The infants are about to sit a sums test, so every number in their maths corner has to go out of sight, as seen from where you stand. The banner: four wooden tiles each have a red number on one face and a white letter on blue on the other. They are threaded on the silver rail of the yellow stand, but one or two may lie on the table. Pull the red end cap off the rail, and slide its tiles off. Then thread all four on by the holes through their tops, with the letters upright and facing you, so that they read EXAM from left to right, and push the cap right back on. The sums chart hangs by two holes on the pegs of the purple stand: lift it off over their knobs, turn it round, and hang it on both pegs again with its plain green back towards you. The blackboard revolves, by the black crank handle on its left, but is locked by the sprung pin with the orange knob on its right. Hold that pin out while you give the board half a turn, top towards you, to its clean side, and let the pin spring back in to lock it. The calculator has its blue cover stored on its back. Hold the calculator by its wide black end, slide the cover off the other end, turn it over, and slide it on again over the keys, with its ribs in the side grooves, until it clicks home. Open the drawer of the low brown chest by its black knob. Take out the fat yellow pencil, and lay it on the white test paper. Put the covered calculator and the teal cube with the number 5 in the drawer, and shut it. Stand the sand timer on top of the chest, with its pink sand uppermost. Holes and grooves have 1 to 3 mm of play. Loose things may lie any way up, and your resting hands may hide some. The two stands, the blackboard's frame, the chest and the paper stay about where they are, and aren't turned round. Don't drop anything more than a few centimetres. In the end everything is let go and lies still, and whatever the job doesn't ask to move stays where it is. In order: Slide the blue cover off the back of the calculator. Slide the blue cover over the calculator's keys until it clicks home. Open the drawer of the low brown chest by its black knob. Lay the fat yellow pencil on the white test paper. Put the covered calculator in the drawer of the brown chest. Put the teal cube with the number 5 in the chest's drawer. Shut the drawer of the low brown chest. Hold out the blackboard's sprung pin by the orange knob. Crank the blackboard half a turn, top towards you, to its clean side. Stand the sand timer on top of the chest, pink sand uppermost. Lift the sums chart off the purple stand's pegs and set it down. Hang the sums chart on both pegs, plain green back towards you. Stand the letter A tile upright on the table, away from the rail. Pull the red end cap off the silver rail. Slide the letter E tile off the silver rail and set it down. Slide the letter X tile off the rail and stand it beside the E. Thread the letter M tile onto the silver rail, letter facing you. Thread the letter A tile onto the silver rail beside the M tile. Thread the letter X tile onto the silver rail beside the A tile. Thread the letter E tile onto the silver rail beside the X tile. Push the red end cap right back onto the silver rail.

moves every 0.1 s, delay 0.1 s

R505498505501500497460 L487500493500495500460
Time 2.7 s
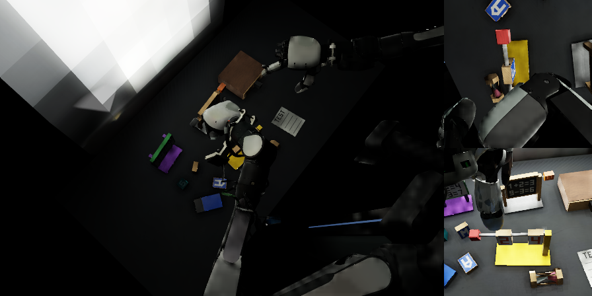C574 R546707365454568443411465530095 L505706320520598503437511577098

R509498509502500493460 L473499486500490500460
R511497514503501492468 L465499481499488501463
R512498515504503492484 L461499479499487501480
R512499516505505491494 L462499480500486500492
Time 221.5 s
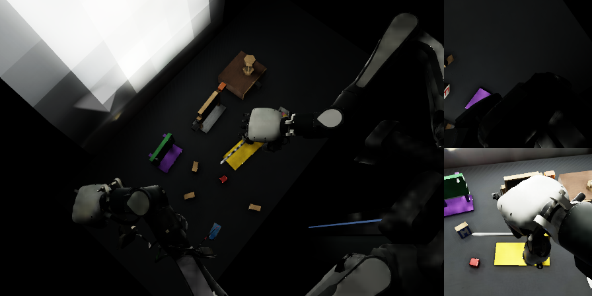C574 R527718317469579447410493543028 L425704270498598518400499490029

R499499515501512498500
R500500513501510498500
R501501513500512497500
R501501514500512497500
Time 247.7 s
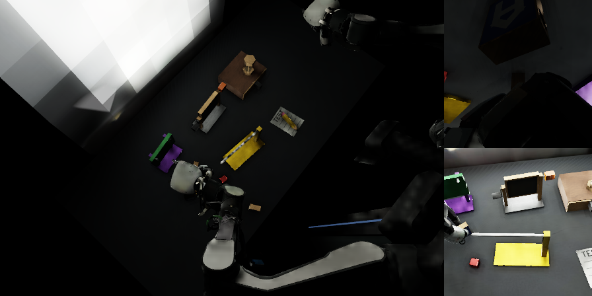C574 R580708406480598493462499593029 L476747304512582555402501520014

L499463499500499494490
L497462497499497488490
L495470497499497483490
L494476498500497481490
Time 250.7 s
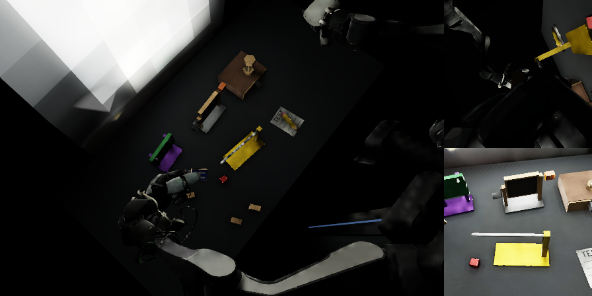C574 R580708406480598493462499593029 L478717292584497554478589539014

L501505498498503519490
L500502499499503521490
L500501500500503521490
L501501499500504521490
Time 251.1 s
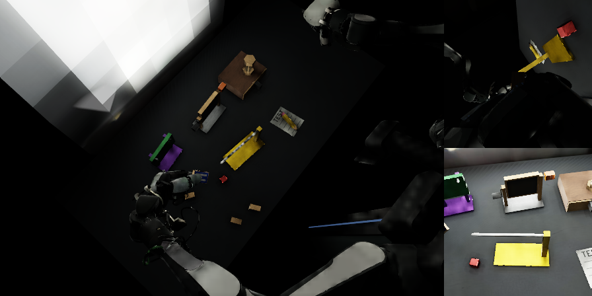C574 R580708406480598493462499593029 L479721292585521549458583538014

L502502499500503520490
L502502499501504520490
L503502499502504521490
L503503499503504521490
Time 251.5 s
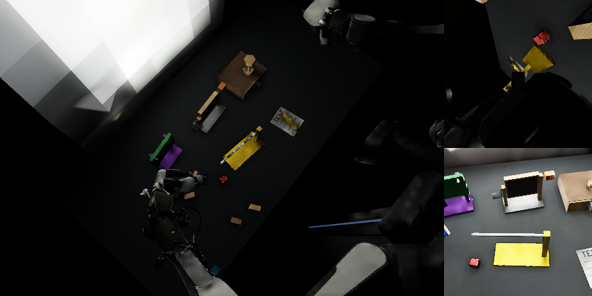C574 R580708406480598493462499593029 L479723292578544545439568541014

L504503498503504520490
L503503498503503518490
L504503499502503517490
L504502500503503515490
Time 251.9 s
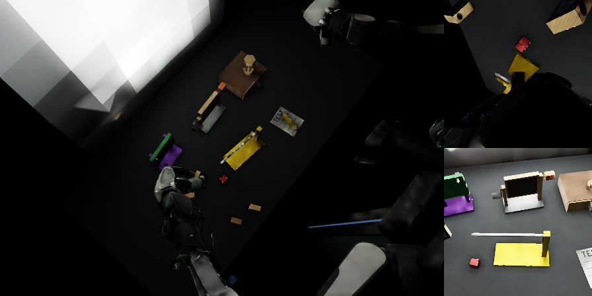C574 R580708406480598493462499593029 L480724292567561543426548547014

L507503500503504517490
L508503501503506519490
L510504500503510518490
L510502502504510516490
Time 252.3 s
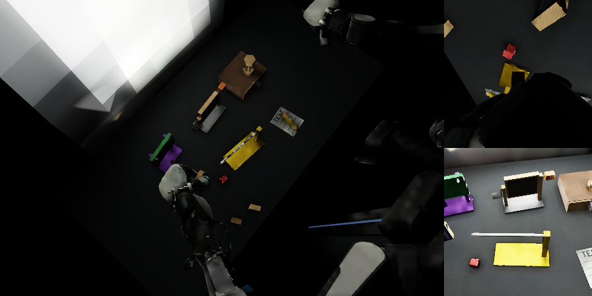C574 R580708406480598493462499593029 L482725293553573542420527554014

L509503500504513516490
L510502501505514514490
L511504503505514512490
L513505506504512509490
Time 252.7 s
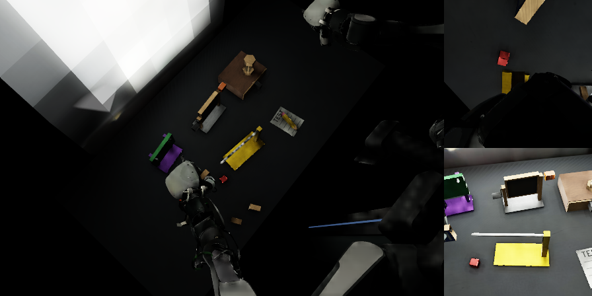C574 R580708406480598493462499593029 L485726294544581540427507568014

L512505505502508505490
L511504506501504501490
L508503506
L508502506
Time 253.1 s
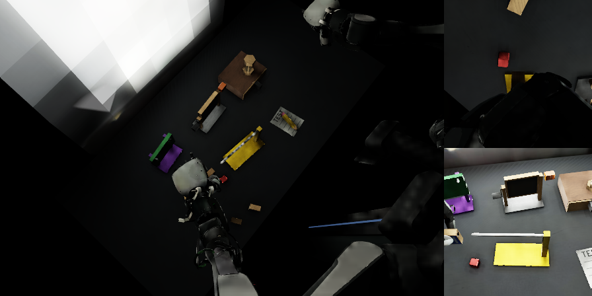C574 R580708406480598493462499593029 L489727295543582538433501574014

L508501507
L508501507
L508501506
L506500505
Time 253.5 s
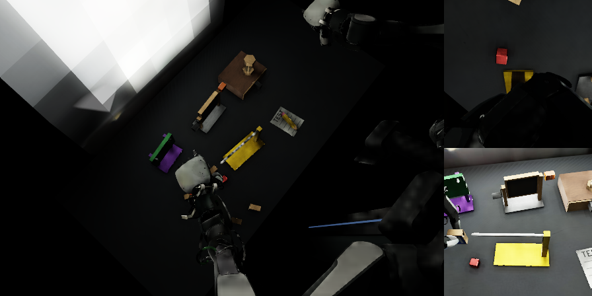C574 R580708406480598493462499593029 L491728297542582538433500574014

L504500503
L502500501
hold
hold
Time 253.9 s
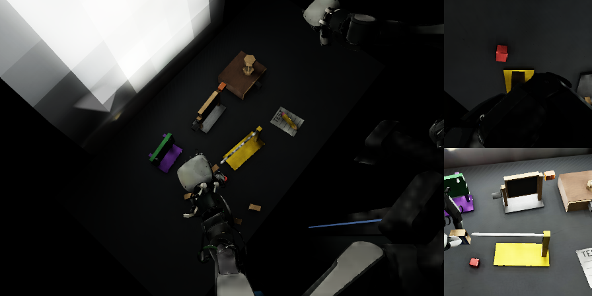C574 R580708406480598493462499593029 L492728298543582538433500574014

L503500503
L506500505
L507499506
L508499506
L506499505
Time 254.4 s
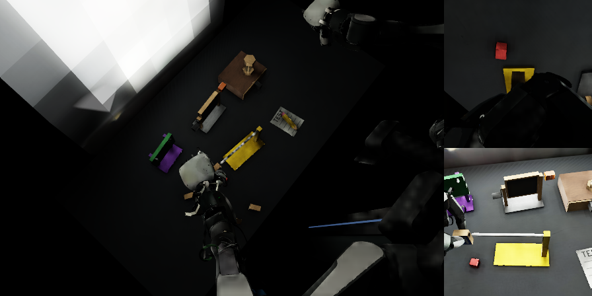C574 R580708406480598493462499593029 L493728299542582538433500575014

L506500506
L506500506
L507500505
L505499503
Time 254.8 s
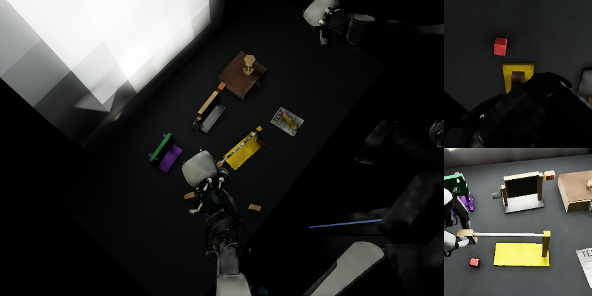C574 R580708406480598493462499593029 L495728301542582538433500574014

L503500502
L502500501
hold
hold
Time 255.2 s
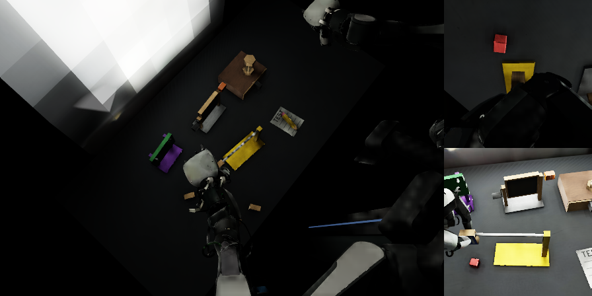C574 R580708406480598493462499593029 L496728302543582538433500574014

L505500505
L509500508
L513500510501501499490
L511500507
L507500506
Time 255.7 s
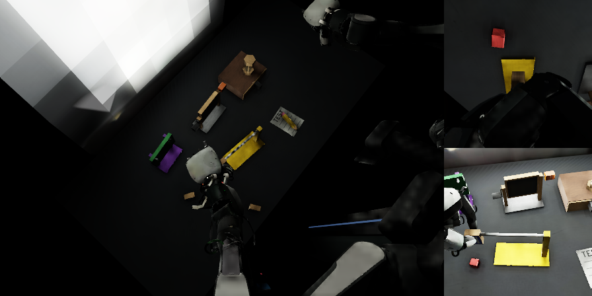C574 R580708406480598493462499593029 L498728304543582538434500575014

L506500505
L507500506
L508500506
L508500506
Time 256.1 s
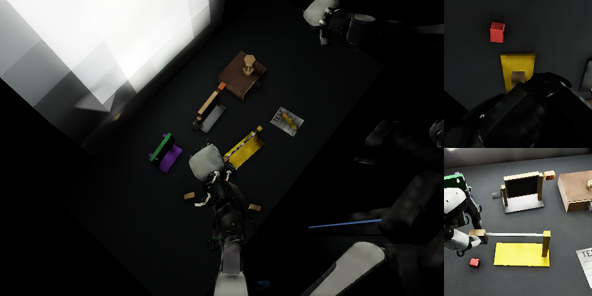C574 R580708406480598493462499593029 L500728306542582538434499575014

L507500505
L505500503
L503500502
L502500501
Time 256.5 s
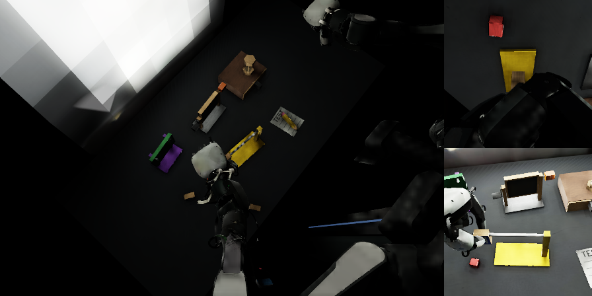C574 R580708406480598493462499593029 L501728307543582538434499575014

hold
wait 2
L501500500500500500524
L501500500500500500524
L501500500500500500519
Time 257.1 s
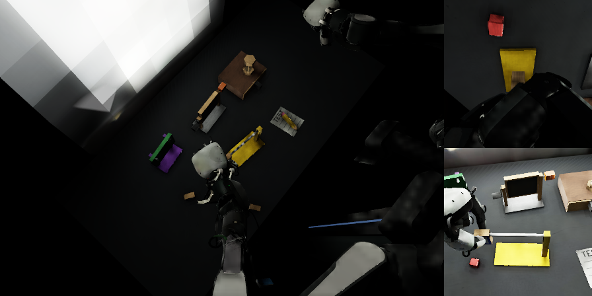C574 R580708406480598493462499593029 L502728307543582538434500575017

L499500500500500500511
L499500500500500500508
L499500500500500500506
L499500500500500500505
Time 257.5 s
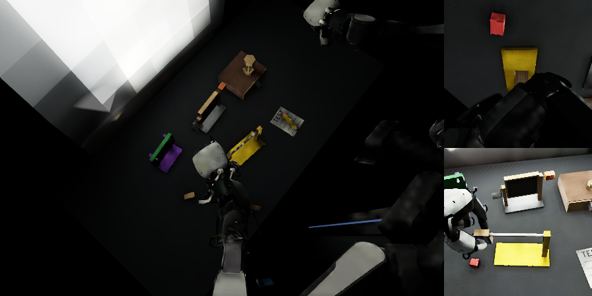C574 R580708406480598493462499593029 L502728307543582538434500575026

L499500500500500500505
L500500500500500500505
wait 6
L497487498
L495474495
L489465492
L485463489502500501500
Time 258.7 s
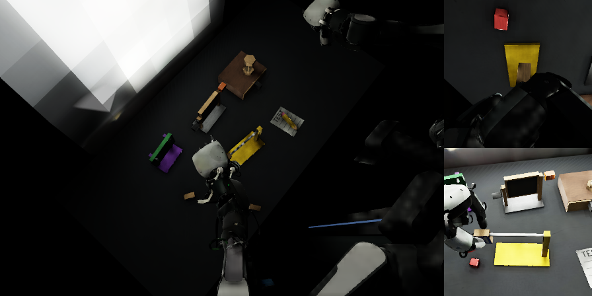C574 R580708406480598493462499593029 L502723307544582537435501576027

L479480485501502503500
L474497482501503504500
L471513478498506506500
L469520476497508507500
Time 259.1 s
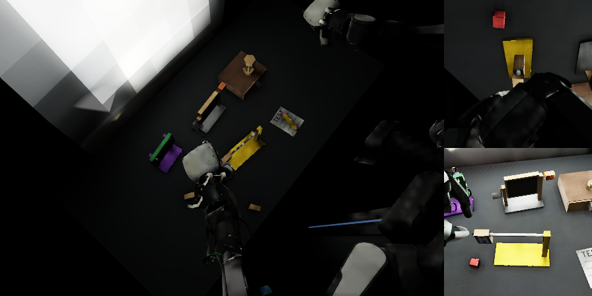C574 R580708406480598493462499593029 L496716302546580539437498578027

L468522476497510505500
L469523475497512503500
L474521479497510503500
L475520479497510503500
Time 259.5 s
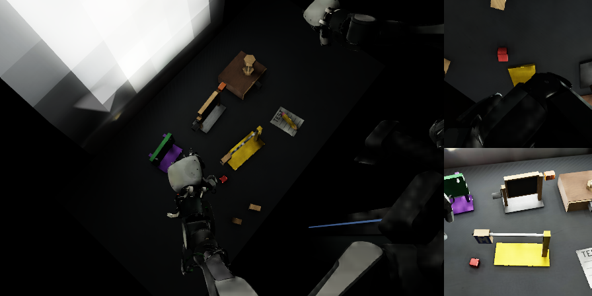C574 R580708406480598493462499593029 L485723294548582532447497585027

L476519479498512500500
L477519478498512500500
L483515484498507502500
L488512488499506501500
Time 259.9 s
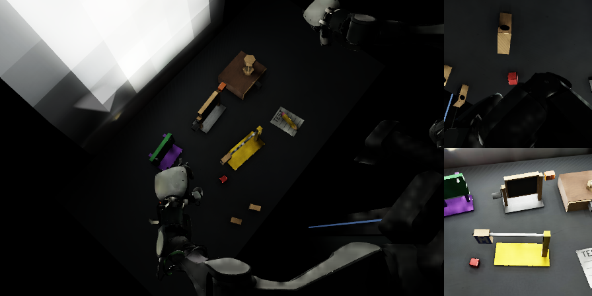C574 R580708406480598493462499593029 L476728287551582524459499591027

L491510489499506499500
L489510489499506500500
L490509491499505500500
L493507493500504500500
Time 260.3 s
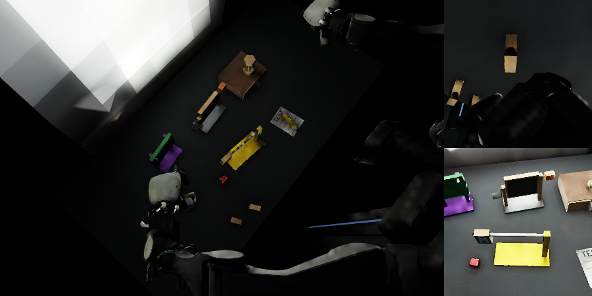C574 R580708406480598493462499593029 L472731283554582519467499594027

L495507493500503500500
L496506494499503499500
L496505494499503499500
L495505495
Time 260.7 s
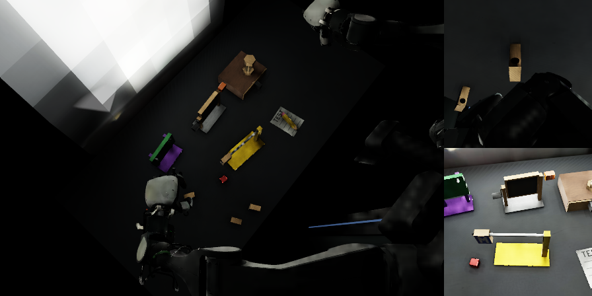C574 R580708406480598493462499593029 L470733281555582517470500595027

L496504496500502500500
L498503497
L500502499
hold
